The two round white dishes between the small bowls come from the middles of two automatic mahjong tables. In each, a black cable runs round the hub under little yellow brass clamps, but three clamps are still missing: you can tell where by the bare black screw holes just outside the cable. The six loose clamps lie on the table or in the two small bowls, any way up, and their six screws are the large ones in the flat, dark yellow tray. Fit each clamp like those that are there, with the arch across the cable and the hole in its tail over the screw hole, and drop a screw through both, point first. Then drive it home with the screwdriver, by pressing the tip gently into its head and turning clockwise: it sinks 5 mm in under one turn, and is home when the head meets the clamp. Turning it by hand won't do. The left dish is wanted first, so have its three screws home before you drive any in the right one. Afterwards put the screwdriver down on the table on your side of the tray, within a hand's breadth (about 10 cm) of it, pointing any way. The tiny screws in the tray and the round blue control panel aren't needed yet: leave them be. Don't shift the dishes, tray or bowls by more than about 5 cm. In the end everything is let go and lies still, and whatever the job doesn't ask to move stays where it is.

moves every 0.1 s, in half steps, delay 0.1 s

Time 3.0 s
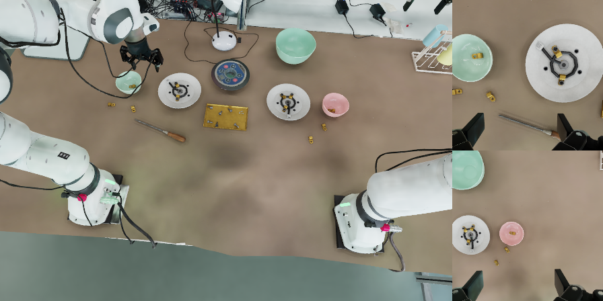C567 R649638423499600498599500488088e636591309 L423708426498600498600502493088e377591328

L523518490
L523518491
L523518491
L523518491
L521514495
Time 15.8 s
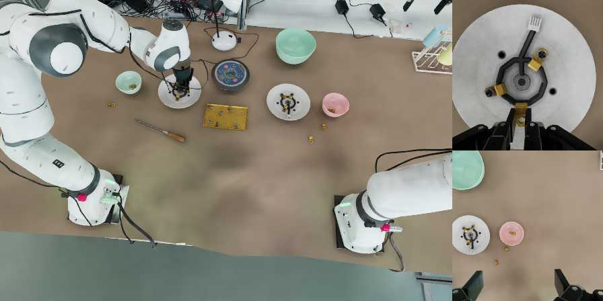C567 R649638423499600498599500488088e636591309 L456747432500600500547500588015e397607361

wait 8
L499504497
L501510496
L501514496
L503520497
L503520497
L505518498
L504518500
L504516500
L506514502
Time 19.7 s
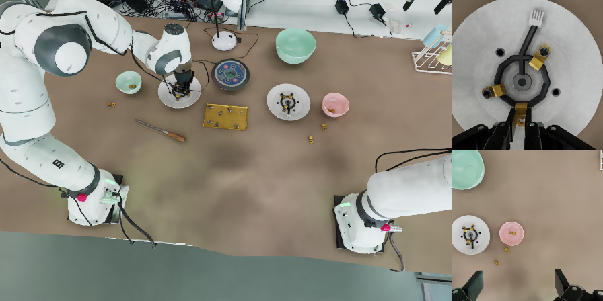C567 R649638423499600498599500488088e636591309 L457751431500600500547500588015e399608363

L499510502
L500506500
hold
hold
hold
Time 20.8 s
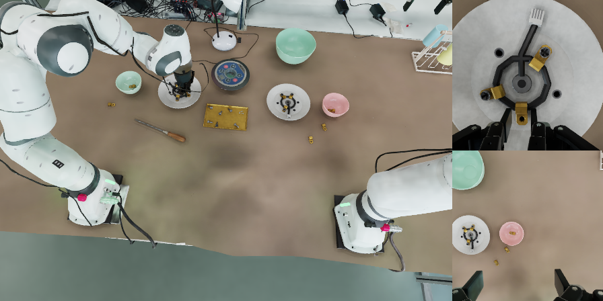C567 R649638423499600498599500488088e636591309 L457752431500600500547500588026e399609364

L500484500
L500468500
L497452497
L496456494
L494460489
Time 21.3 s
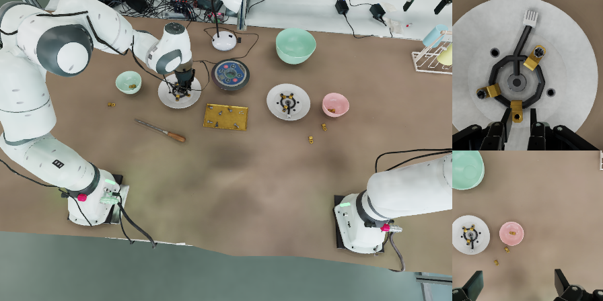C567 R649638423499600498599500488088e636591309 L458750433500600501547499588025e399609363

L493470485
L492478482
L492482482
L492482482
L493484485
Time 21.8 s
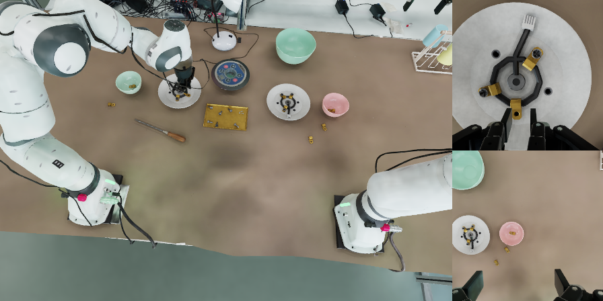C567 R649638423499600498599500488088e636591309 L457748433500600500547500588025e398608362

L495486485
L496492488
L497498492
L497502497
L497504501
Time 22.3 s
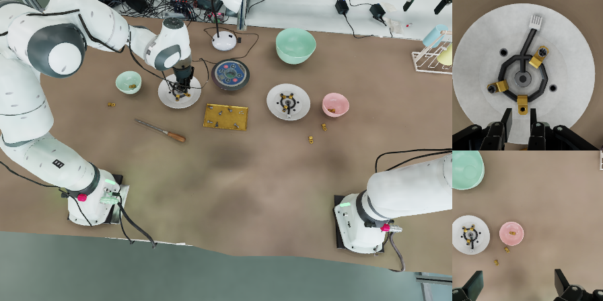C567 R649638423499600498599500488088e636591309 L457746431500600499547501588025e397606361

L499504502
L503502503
L503502503
L505502504
L503502503
L503502503
L503502503
L503502503
L495480502503516499500
L487458501503532499500
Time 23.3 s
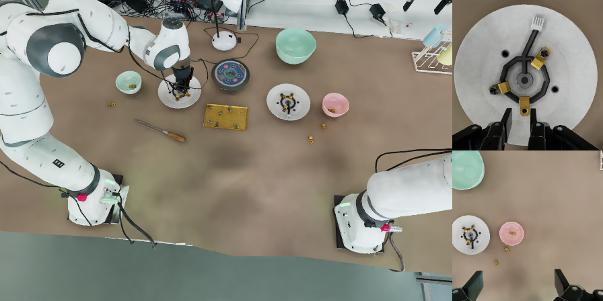C567 R649638423499600498599500488088e636591309 L456746431500600499548501588025e396606360

L474440501503544499500
L459428495502548501500
L446426486499550502500
L439428481499550504500
L434436477499552504500
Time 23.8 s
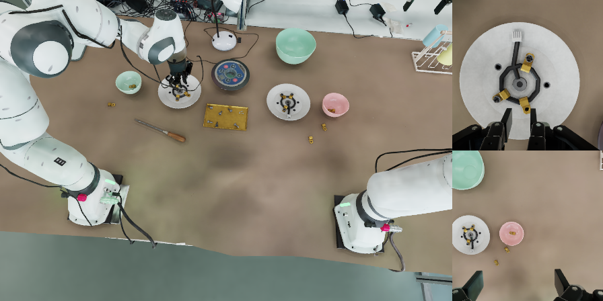C567 R649638423499600498599500488088e636591309 L453737433501600500571499570025e392602356

L432442476499552504500
L428450475499552502500
L426454476499550502500
L421458476499550502500
L419460476499550504500
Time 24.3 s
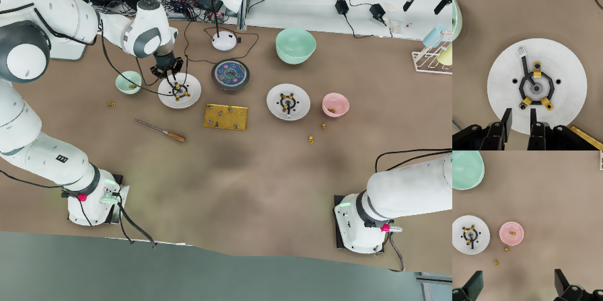C567 R649638423499600498599500488088e636591309 L441727431502600500591499542025e385596348

L418464475499552504500
L418468475499552504500
L415474476499552502504
L410478476499550502500
L408482478499550502500
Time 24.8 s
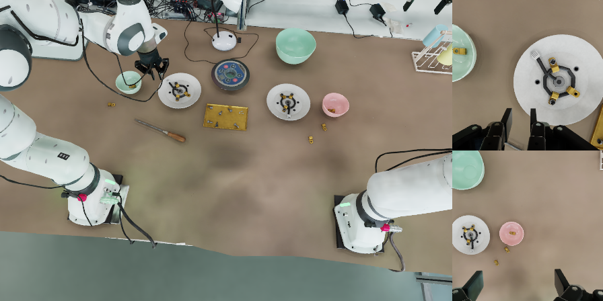C567 R649638423499600498599500488088e636591309 L427723429501600500600499508027e380593340

L406484477501550503500
L408488478501550503500
L410492478501550503500
L412498479500552500500
L413502482502552501500
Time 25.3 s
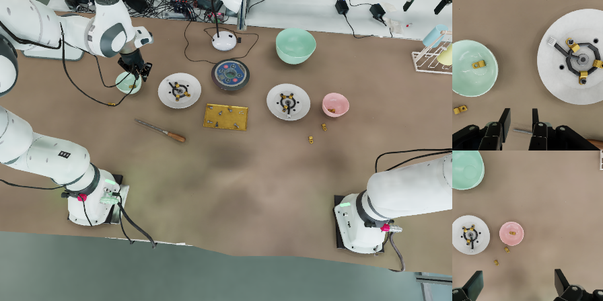C567 R649638423499600498599500488088e636591309 L411722427500600499597500474030e376591333

L414508484503550499500
L415512487503550499500
L417516488503550499500
L419520488504552500500
L421526487504552501500
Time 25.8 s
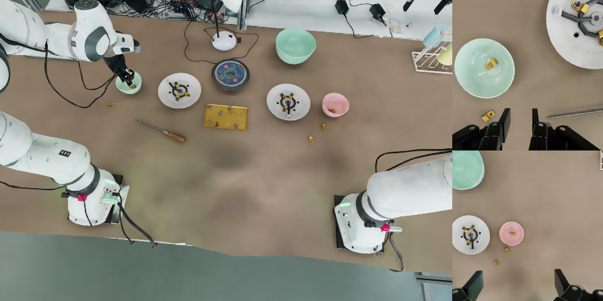C567 R649638423499600498599500488088e636591309 L395725425500600498582499443030e373591330

L423530488504552501500
L425534489504552501500
L424540490504552501500
L427548494503552503500
L429556494503554503500
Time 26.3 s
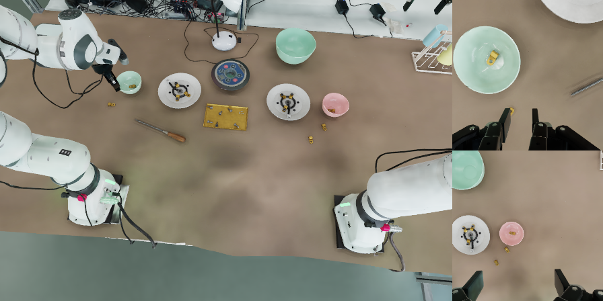C567 R649638423499600498599500488088e636591309 L382731422502600499559498419030e371591331

L434566498500554504500
L438574500500554504500
L445578503500550504500
L455576504500544504500
L464568504499538504500
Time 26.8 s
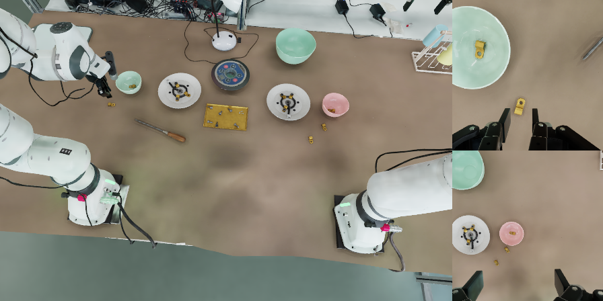C567 R649638423499600498599500488088e636591309 L371741420501600501528500404030e370592337

L476548506499524504500
L483540506499518502500
L484534509499516502500
L483532511499516502500
L483532511499514502500
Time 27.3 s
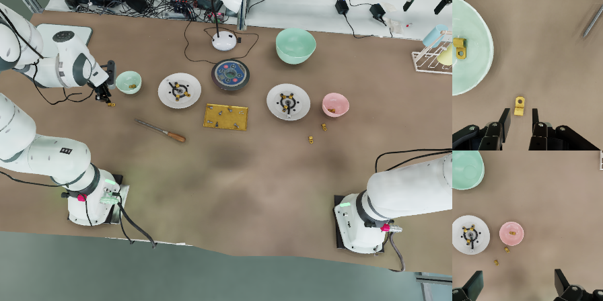C567 R649638423499600498599500488088e636591309 L368749420500600500512500401030e370594345

L485532511499514502500
L485530511500512500500
L487530512500512500500
L489528513501510503500
L493524512501508503500
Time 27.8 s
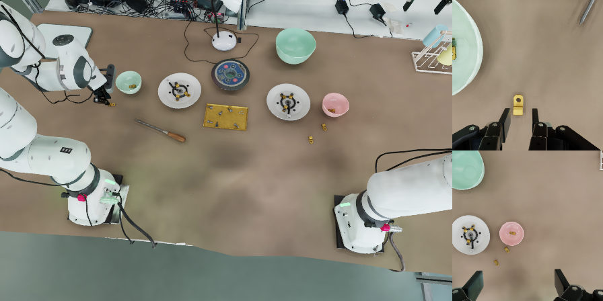C567 R649638423499600498599500488088e636591309 L366752419501600500504500400030e370595348

L495520513
L498516512
L498512512
L498510512
L498510512
L498510510
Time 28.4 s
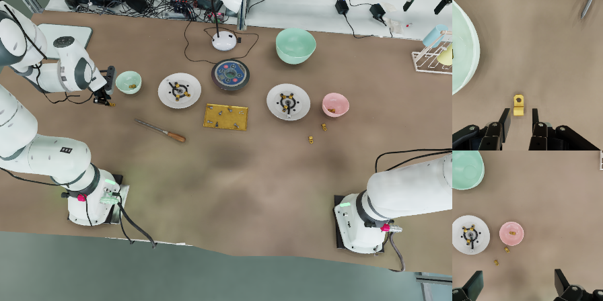C567 R649638423499600498599500488088e636591309 L366754420500600500501500400030e370596350

L497510507
L499508504
hold
hold
L498496499
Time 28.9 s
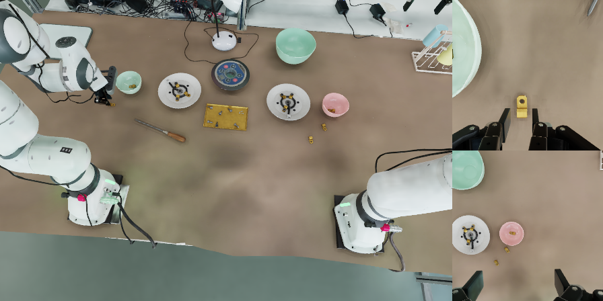C567 R649638423499600498599500488088e636591309 L365755421500600500501500400030e370597352

L498494499
L499494497
L499494497
L499494497
L499494497
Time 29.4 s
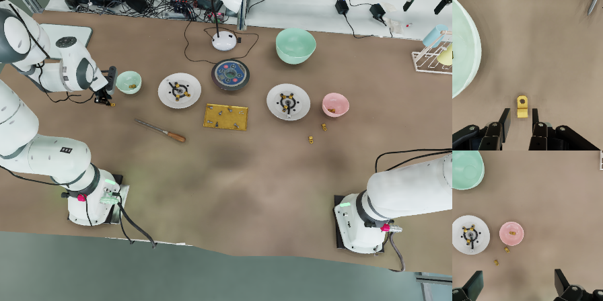C567 R649638423499600498599500488088e636591309 L365755421499600500500500400030e370597352

L499494497
L501494498
L501494498
L501494498
L501500498500498500500
L501508498500496500500
L501510498
L501516498
L501522498500494500500
L501524498498494499500
L501524496498494499500
L503524497
L505522498
L505522498
L507522498
L504520500
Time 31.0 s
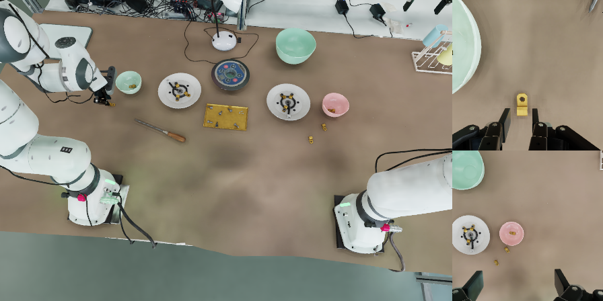C567 R649638423499600498599500488088e636591309 L365756421499600500501500400030e370597353

L504516501
L501508503
L500500506
L499496508
L500494506
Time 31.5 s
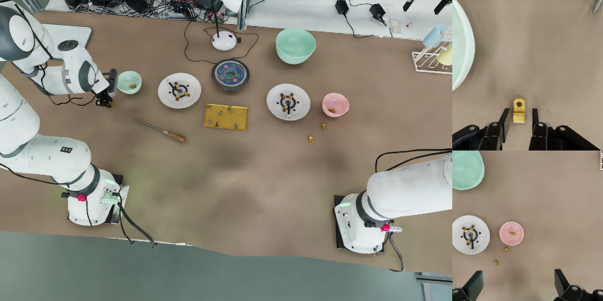C567 R649638423499600498599500488088e636591309 L365759420500600499503499400030e371599356

L501496503
hold
L501498496
L501498496
L501498496
L500498496
L500498496
L500502496
L501504496
L501508498
L501512498
L499516497
L498518499
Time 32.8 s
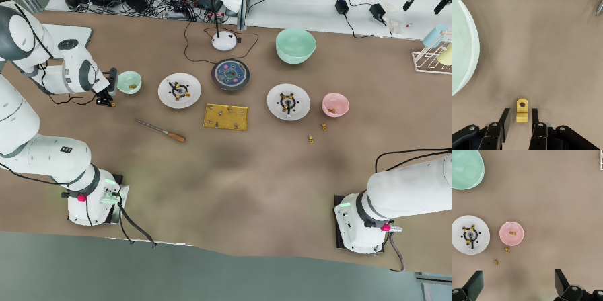C567 R649638423499600498599500488088e636591309 L365759421500600500503500400030e371599356

L497516501
L497512503
L496508505
L497506507
L497506507
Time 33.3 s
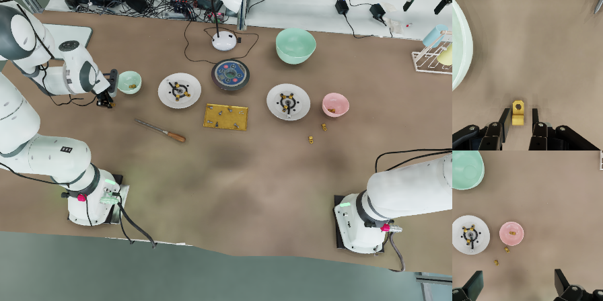C567 R649638423499600498599500488088e636591309 L365760420500600499504499400030e371599357

L498506506
L499504504
hold
hold
hold
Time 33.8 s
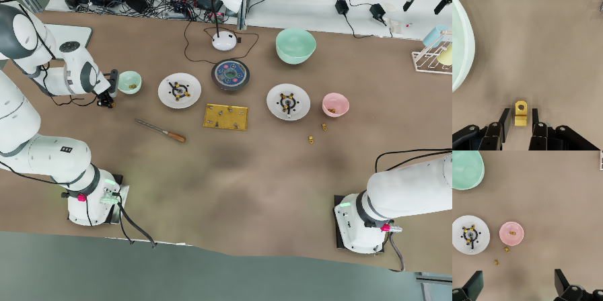C567 R649638423499600498599500488088e636591309 L365761421500600499504499400030e371600358

hold
hold
L500498500500500500471
L501498498500500500471
L501498498500500500472
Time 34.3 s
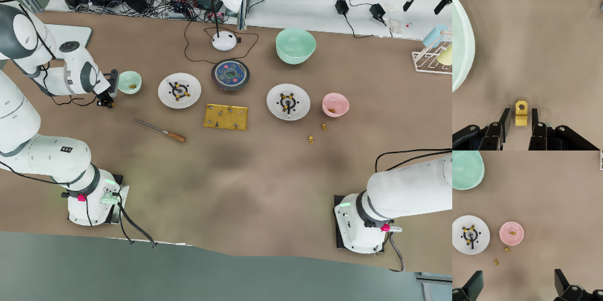C567 R649638423499600498599500488088e636591309 L365761421500600500503500400022e371600358

L501498498500500500486
L501498498500500500486
L501498498500500500486
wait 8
L501484498
L501468498
L515430501500494500490
L529392503500490500490
L551366507500484500490
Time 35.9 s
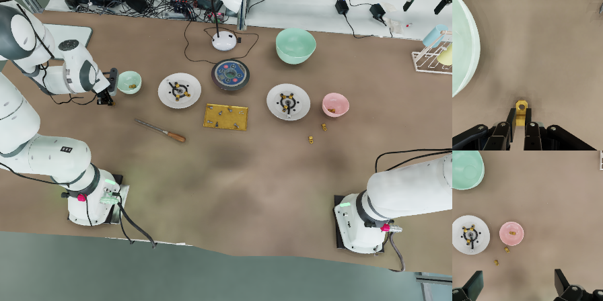C567 R649638423499600498599500488088e636591309 L366758422500600500504500400015e371598355

L567354509499480502490
L581362512499476502490
L591376513499474502490
L590406515499476504490
L586428516498478506490
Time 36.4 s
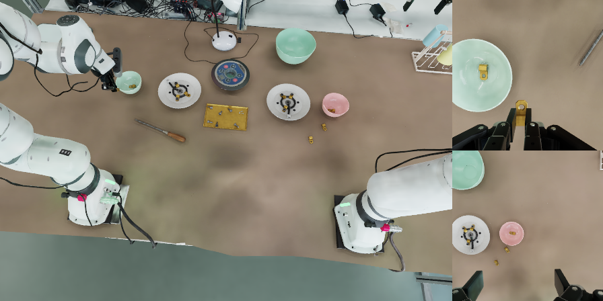C567 R649638423499600498599500488088e636591309 L381735425502600501516500401015e371592336

L577446517498480506490
L574458520498480506490
L575462522498478506490
L575464522496478505490
L581472524496478505490
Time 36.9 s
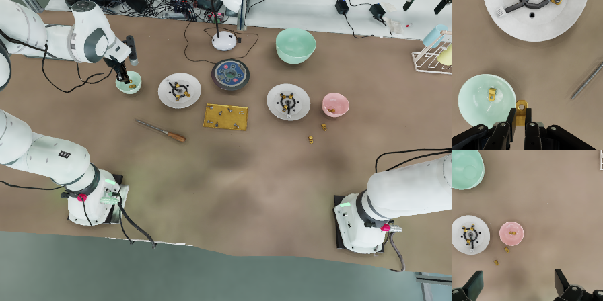C567 R649638423499600498599500488088e636591309 L397725428502600501527501404015e373591332

L586480527496478505490
L587488529496478505490
L589502532496478505490
L592510535496478505490
L589516536493478506490
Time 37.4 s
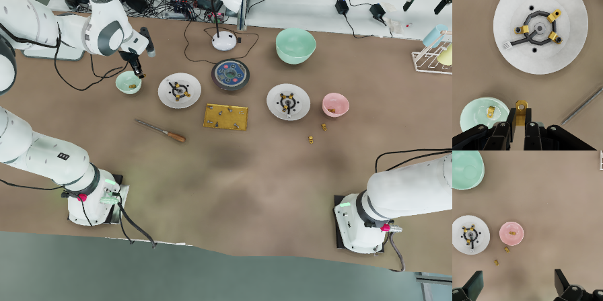C567 R649638423499600498599500488088e636591309 L414720431502600502538501407015e376592334

L589522536493478506490
L588528538495478507490
L586532537495478507490
L585540537497476507490
L582548538497476507490
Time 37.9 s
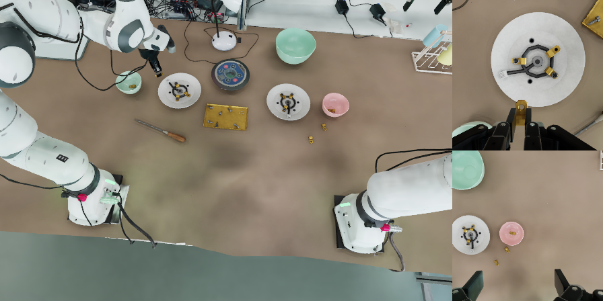C567 R649638423499600498599500488088e636591309 L431723435503600501548499413015e382594343

L579550539497478507490
L576562537497478507490
L571568538500478506490
L565572538500478506490
L549558534502482505490
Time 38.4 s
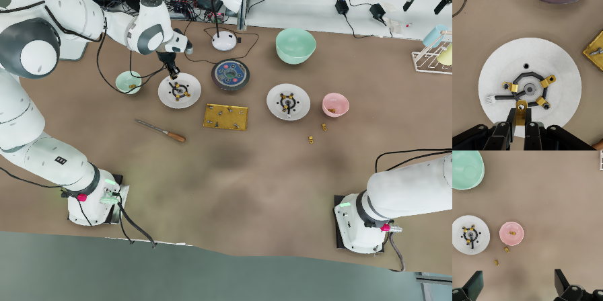C567 R649638423499600498599500488088e636591309 L445731437502600499559498419015e389600354

L537554533502484505490
L527548530502486505490
L519544529504488506490
L516542525504488506490
L514538525504490506490
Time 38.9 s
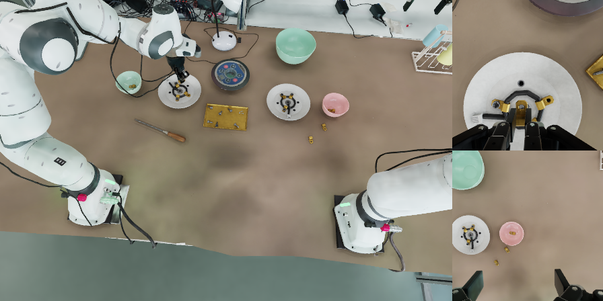C567 R649638423499600498599500488088e636591309 L452740439502600498565497424015e393605361

L512534524504490506490
L510532523504492506490
L510530525504492506490
L508530524504492506490
L508528524504492506490
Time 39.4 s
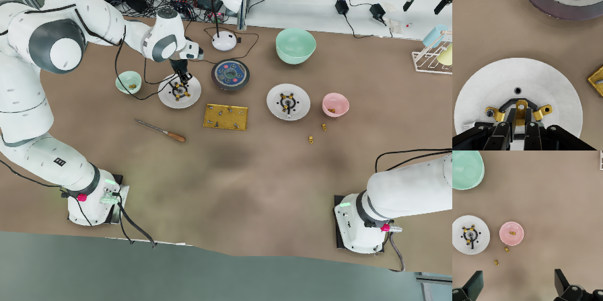C567 R649638423499600498599500488088e636591309 L454744440502600497567497426015e395608363

L504524523506494507490
L502520522506494507490
L500516522506496507490
L498512521504496506490
L498512521504496506490
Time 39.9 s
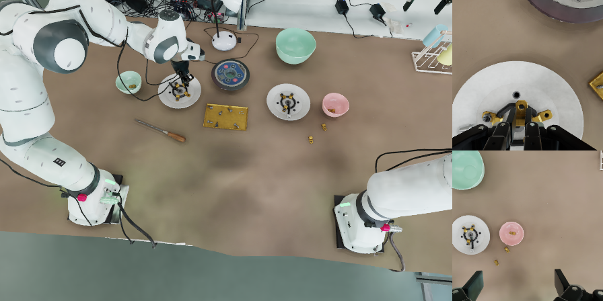C567 R649638423499600498599500488088e636591309 L455746440502600498568497427015e396609365

L497512520504496506490
L498512516504496506490
L500510511
L502506505
hold
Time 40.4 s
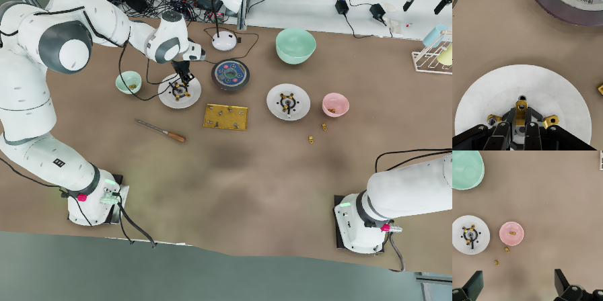C567 R649638423499600498599500488088e636591309 L455747442500600500569500428015e398610366

hold
L498496499
L496496499
L497496497
L497496497
L499496497
L499496497
L497496497
L497496497
L497502497
L497508497
L497508497
L495514496
L496520494
L495518496
L497516497
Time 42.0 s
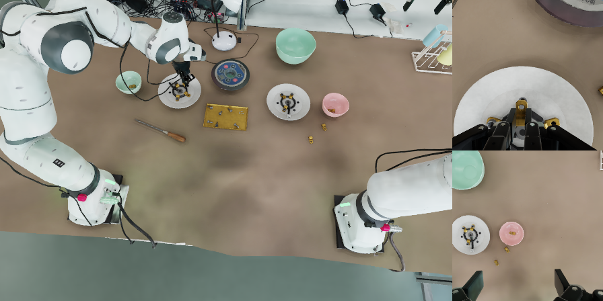C567 R649638423499600498599500488088e636591309 L455748443499600500569501428015e398611366

L498514499
L498514499
L498514499
L498512499
L500510500
L500504500
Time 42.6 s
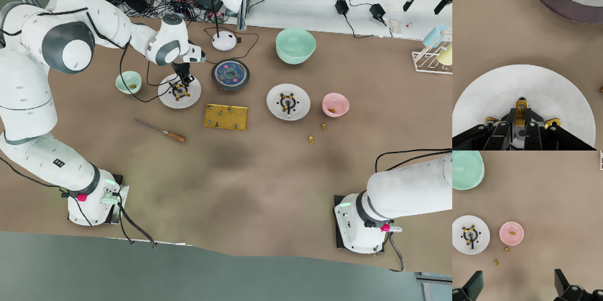C567 R649638423499600498599500488088e636591309 L454750442499600500569501428015e398611366

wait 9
L501500503
L501504503
L500504500
L500506500
L500506500
L500506500
L500506500
L500506500
L502506501
L502506501
L502504501
hold
hold
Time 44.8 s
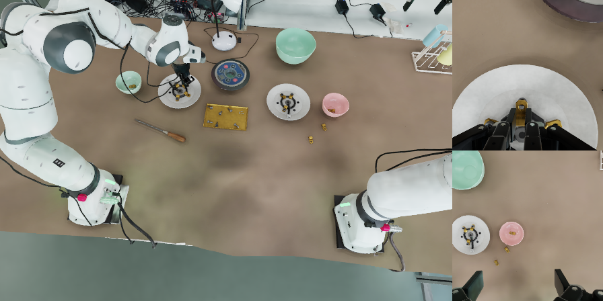C567 R649638423499600498599500488088e636591309 L454751442499600500569500428015e399612367

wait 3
L502502501
L500506500
L501510498
L500512500
L500508500
L500506500
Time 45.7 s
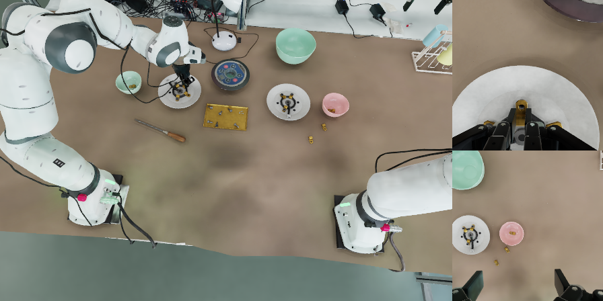C567 R649638423499600498599500488088e636591309 L454752442500600500569500428015e399612368

hold
hold
hold
L498500499500502500514
L498500499500502500511
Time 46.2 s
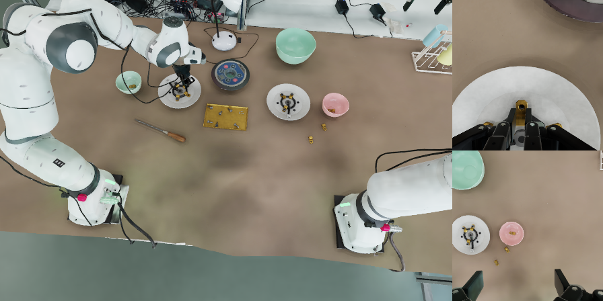C567 R649638423499600498599500488088e636591309 L455752443500600500569500428015e399612368

L499500497500502500511
L499500497
L501492498
L501484498
L501468498
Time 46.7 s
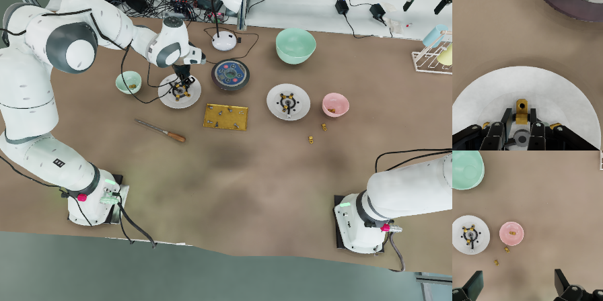C567 R649638423499600498599500488088e636591309 L454752443499600500569501428025e399612368

L499450497
L498452495
L495458490
L493468485
L492476482
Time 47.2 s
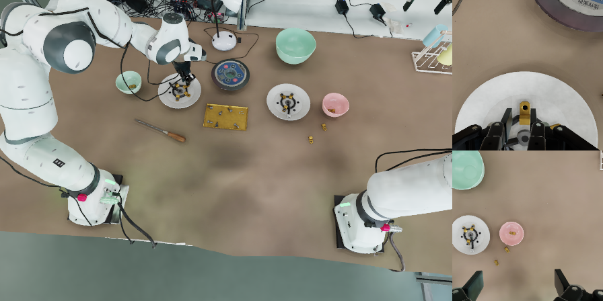C567 R649638423499600498599500488088e636591309 L455749445500600502569501428025e399611367

L492482482
L492482482
L493482485
L494484487
L495490490
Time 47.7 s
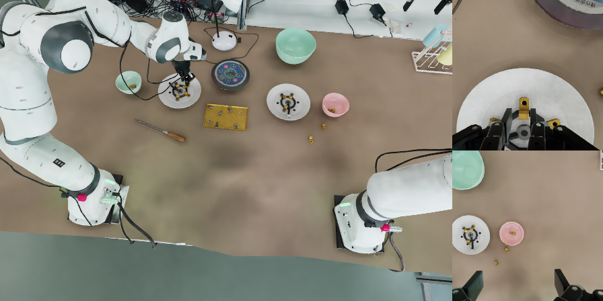C567 R649638423499600498599500488088e636591309 L455747443499600501569501428025e398610366

L497498492
L498502495
L501506498
L504504501
L506502502
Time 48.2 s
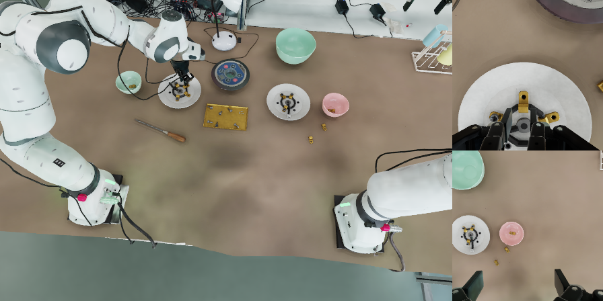C567 R649638423499600498599500488088e636591309 L454746442499600500568501427025e397609365

L506502502
L506502502
L505502504
L505502504
L505502504
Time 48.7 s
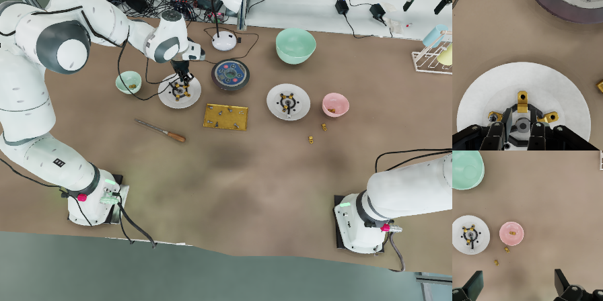C567 R649638423499600498599500488088e636591309 L454746442499600500569500427025e397609365

L503502503
L481468505501512498500
L457434507503524497500
L429422507503528497500
L408420499503528499500
L404432489502524501500
L400450481499524502504
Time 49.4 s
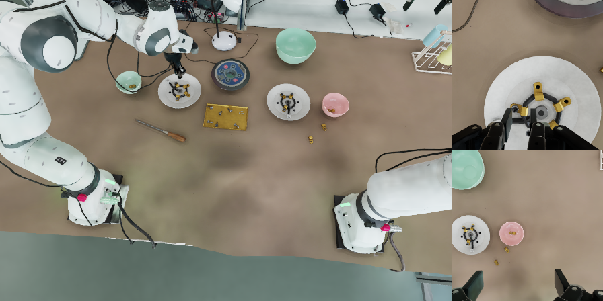C567 R649638423499600498599500488088e636591309 L446737446502600502557501418025e391605361

L402464477499524502505
L407474480499522502500
L406484483499522502500
L404490487502522501500
L408494488503520499500
